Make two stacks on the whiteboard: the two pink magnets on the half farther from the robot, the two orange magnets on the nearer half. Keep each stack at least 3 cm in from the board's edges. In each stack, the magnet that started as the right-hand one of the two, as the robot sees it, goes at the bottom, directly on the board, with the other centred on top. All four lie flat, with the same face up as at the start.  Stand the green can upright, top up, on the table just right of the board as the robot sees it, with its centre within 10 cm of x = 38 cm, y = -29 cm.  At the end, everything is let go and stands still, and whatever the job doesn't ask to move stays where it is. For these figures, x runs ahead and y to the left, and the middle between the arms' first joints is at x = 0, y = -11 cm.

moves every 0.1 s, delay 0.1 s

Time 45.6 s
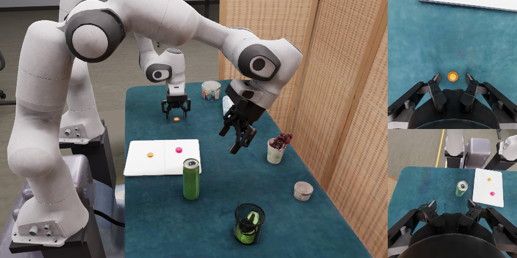C534 R523645440452587487474500597085e444552427 L480704570499600500401499487068e422548551

hold
L500498500
L500498500
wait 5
L499498500501500500460
L499498500501500500460
L499498500501500500460
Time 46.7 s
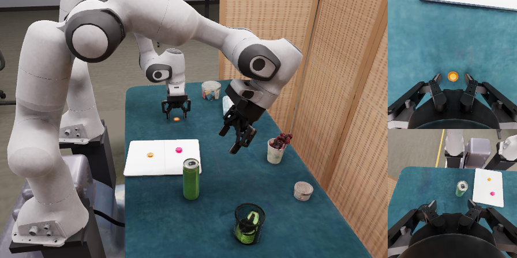C534 R523645440452587487474500597085e444552427 L480705570499600500401499487057e422548552

L499498500501500500460
L497500499500500501467
L497500499500500501473
L497500499500500501473
L497500499500500501473
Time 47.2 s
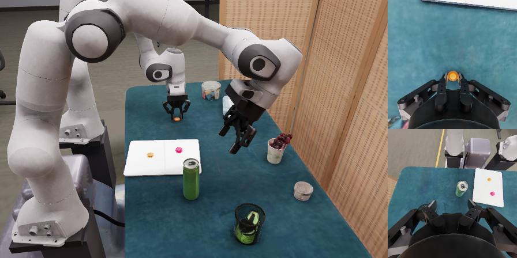C534 R523645440452587487474500597085e444552427 L480704570500600500401500487026e422548552

L497500499
L497500499
L497500499
L497500499
L497492499
L497484499
L494469486
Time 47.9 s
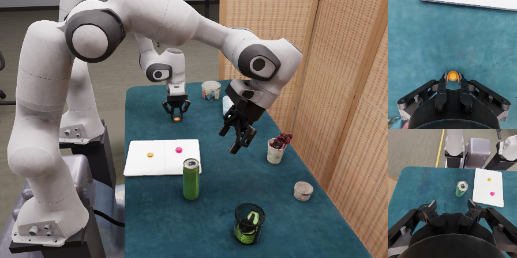C534 R523645440452587487474500597085e444552427 L480704570500600500401500487026e422548551

L492456475
L486453452
L479456434501500497490
L473466420501500497490
L469476413501500497490
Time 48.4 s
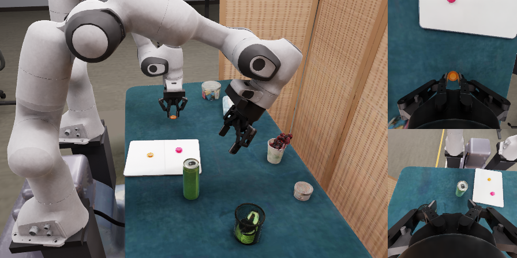C534 R523645440452587487474500597085e444552427 L476693556497600499401497486026e409541544

L468483413
L469487414
L472490418
L475491420
L479494429
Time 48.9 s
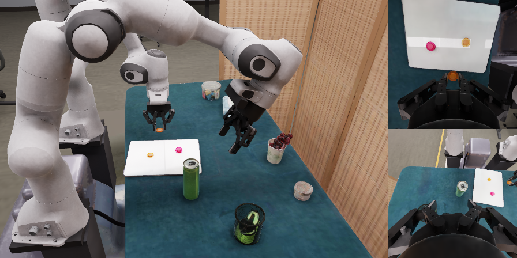C534 R523645440452587487474500597085e444552427 L463689523497600501401497487026e395538535

L482497436
L488504451
L493510462
L499514477498498498490
L503518487
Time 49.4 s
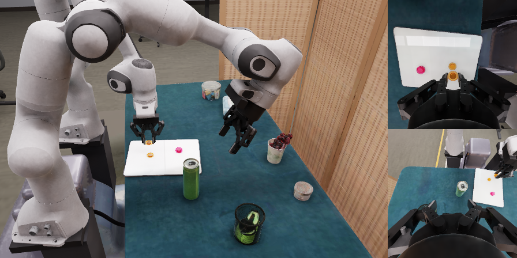C534 R523645440452587487474500597085e444552427 L455690502498600502401499487026e392538531

L505516492
L506513494
L508509495
L509505495
L510504495
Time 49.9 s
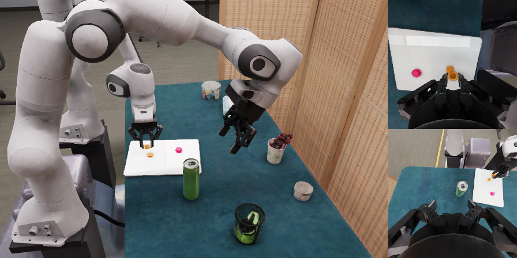C534 R523645440452587487474500597085e444552427 L454693501498600502401498487026e396538530

L510503495
L509504495
L506504495
L503503496
L501502497
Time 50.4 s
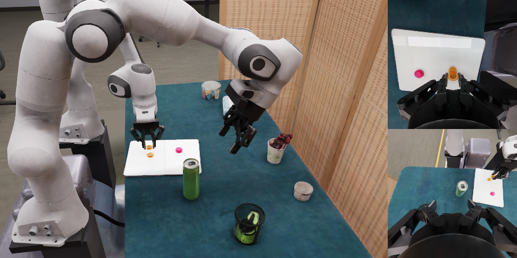C534 R523645440452587487474500597085e444552427 L456694500500600501401500486026e398539530

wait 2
L500498501
L500498501
L500498501
L500498501
L500498501
L500498501
L500498501
L500498501
L500502502
L499507503
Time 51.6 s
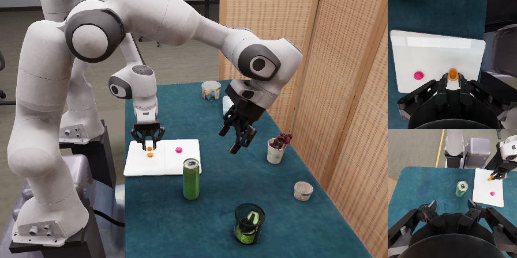C534 R523645440452587487474500597085e444552427 L456694499499600500401499486026e400539530

L499513503
L498518503
L497521502
L496522502
L496518501
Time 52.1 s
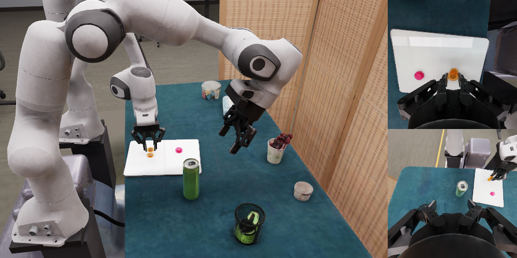C534 R523645440452587487474500597085e444552427 L457696500501600501401502487026e403540530

L497514499
L498510497
L500507496
L500506496
L500506496
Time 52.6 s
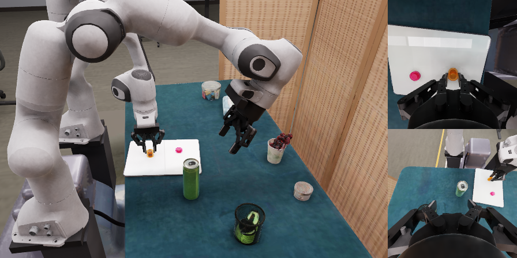C534 R523645440452587487474500597085e444552427 L456699501500600501401501486026e407541530

L500506497
L500505498
L500504499
hold
hold
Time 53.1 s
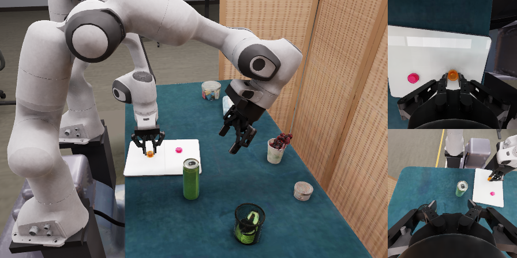C534 R523645440452587487474500597085e444552427 L456701500499600500401499486026e410542530

hold
L500498500
L500498500
L500498501
L500498501
L500498501
L500498501
L500498501
L500498501501500500521
L500498501501500500521
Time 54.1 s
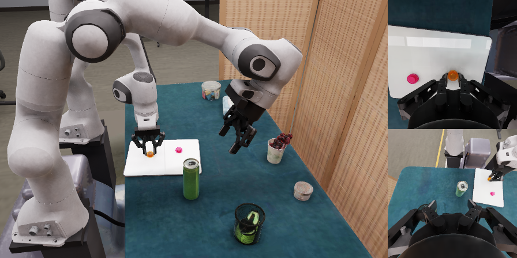C534 R523645440452587487474500597085e444552427 L456701500499600500401499486026e410542530

L500497501501500500521
L500496501500500500513
L500488501
L500480501
L499462503
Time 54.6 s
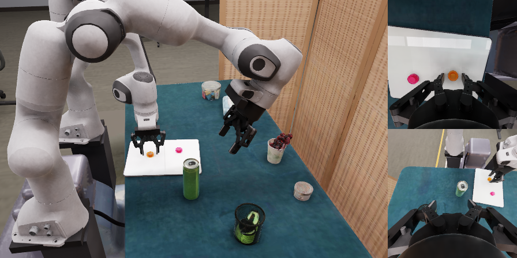C534 R523645440452587487474500597085e444552427 L456701500499600500401499486048e410542530

L499445505
L499435507
L499430507502502497500
L497437505501501497500
L495447503
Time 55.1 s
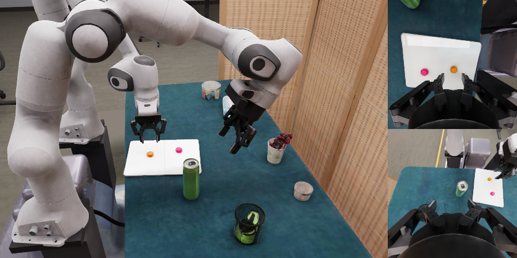C534 R523645440452587487474500597085e444552427 L457683499498600501401499485048e386537530

L493463502
L493475502
L493488501498501502500
L493496500497501502500
L494500499497501502500
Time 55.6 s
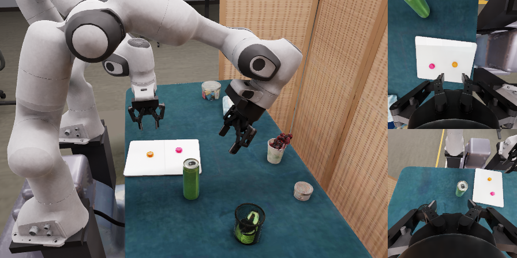C534 R523645440452587487474500597085e444552427 L458670500502600503401502485048e368538533

L494501499497501502500
L494501499497501502500
L494501498497501502500
L494501499
L496501500
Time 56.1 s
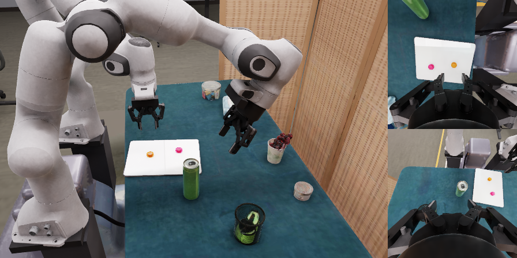C534 R523645440452587487474500597085e444552427 L457670500500600501401500486048e367538533

L497500501
L498499501
hold
hold
hold
